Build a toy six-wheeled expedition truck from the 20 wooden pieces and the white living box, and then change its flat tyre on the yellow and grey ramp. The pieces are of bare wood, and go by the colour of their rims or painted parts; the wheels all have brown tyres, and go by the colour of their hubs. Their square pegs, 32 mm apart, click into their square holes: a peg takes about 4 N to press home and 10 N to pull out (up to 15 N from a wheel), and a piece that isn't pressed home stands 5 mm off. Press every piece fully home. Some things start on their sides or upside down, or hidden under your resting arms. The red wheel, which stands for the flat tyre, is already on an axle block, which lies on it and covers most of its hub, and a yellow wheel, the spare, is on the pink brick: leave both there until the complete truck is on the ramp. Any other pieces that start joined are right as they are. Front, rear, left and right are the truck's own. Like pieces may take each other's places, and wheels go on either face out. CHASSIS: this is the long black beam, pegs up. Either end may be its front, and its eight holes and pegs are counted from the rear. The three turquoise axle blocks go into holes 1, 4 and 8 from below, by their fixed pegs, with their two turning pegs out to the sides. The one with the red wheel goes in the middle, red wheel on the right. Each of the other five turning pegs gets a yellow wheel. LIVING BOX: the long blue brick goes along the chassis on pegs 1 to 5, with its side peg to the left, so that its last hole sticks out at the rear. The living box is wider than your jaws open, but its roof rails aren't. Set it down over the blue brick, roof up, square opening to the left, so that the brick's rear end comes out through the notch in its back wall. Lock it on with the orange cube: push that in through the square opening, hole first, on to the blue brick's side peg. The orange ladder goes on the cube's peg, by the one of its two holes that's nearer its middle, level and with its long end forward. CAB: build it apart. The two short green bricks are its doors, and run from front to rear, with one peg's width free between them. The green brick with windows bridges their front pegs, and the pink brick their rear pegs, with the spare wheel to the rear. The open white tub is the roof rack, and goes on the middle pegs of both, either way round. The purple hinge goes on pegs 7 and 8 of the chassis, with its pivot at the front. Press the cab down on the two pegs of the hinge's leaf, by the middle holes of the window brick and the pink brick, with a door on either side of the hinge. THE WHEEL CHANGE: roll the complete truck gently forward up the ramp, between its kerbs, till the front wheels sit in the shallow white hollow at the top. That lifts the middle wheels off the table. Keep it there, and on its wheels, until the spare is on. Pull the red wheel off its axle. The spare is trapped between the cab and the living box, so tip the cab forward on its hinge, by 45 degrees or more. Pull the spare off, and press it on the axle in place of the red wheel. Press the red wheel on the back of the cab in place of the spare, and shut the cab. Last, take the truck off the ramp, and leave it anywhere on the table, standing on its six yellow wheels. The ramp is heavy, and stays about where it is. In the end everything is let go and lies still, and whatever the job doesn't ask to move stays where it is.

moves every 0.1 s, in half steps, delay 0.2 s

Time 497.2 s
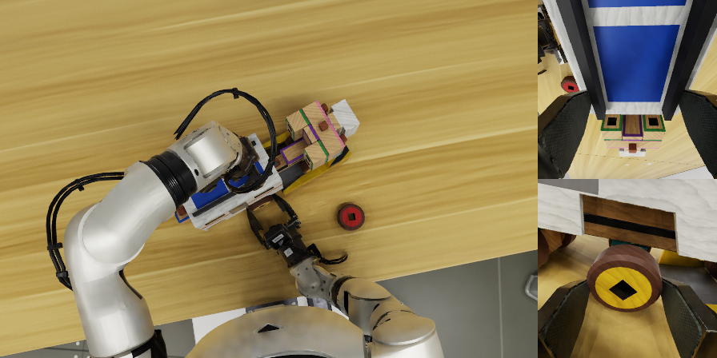C578 R496717288443510582577473557052e537675239 L489683297522596515451497587064e458616263

hold
hold
hold
hold
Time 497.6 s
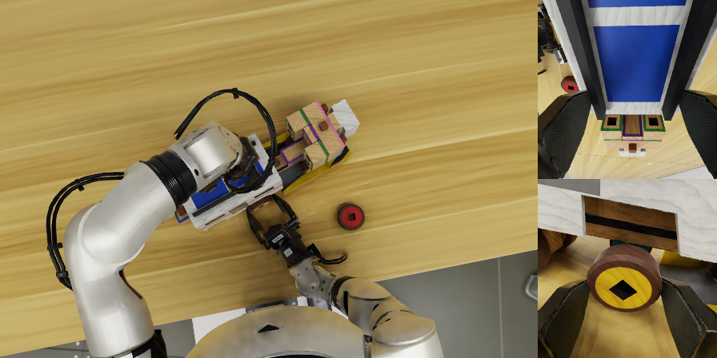C578 R495717288443510581577474558052e537675239 L489683297522596515451497587064e458616263

hold
R500496500500498502490
R498494500497498504490
R494496501
R495500503
R499504506
R500502508
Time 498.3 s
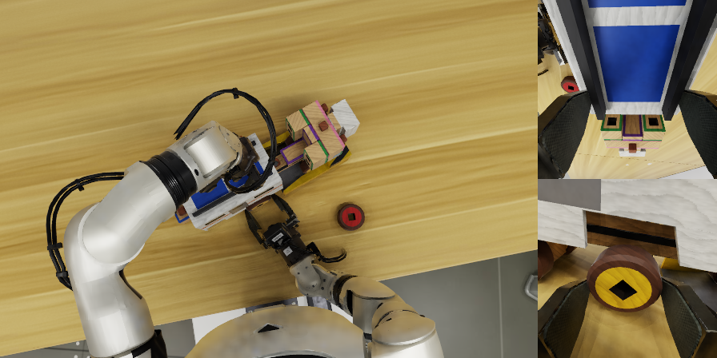C578 R494716288441509580577475559052e539675239 L489683297522596515451497587064e458616263

R502502511
R502500511
R500498512
R499496514
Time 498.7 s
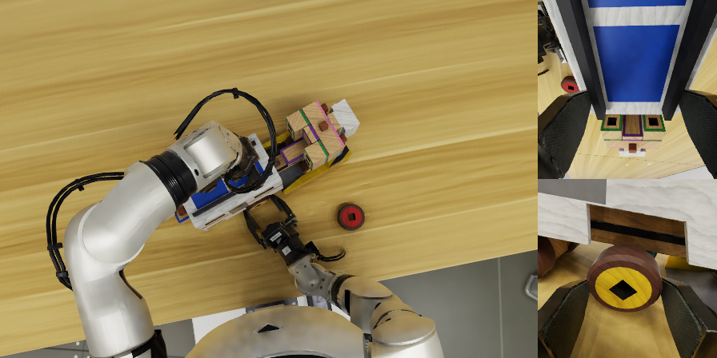C578 R494717288440511580576475560052e538675239 L489683297522596515451497587064e458616263

R499496514
R500494512
R502494511
R502494511
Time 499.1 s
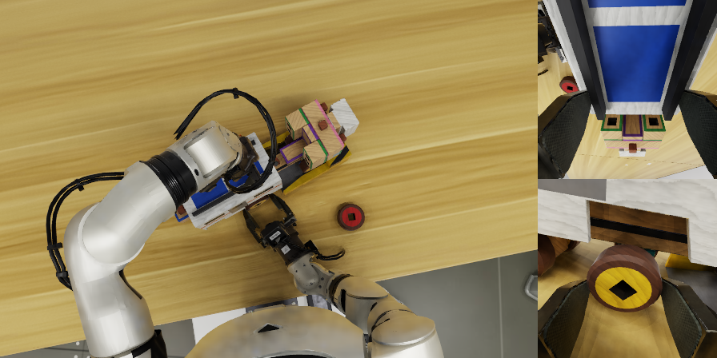C578 R493717288441511580576476560052e536675239 L489683297521596516451497587064e458616263

R502494511
R502494509
R502494509
R502494509e491500502
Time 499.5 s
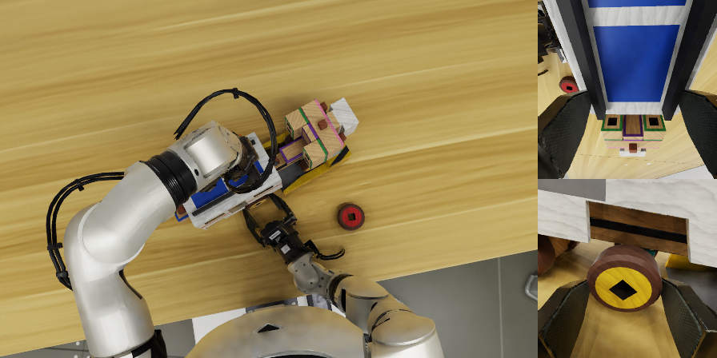C578 R493717288440511580576476560052e536675240 L489683298521596516451496587064e458616263

R502494509e491500502
R502496509e491500502
R502496509e491500502
R502496509
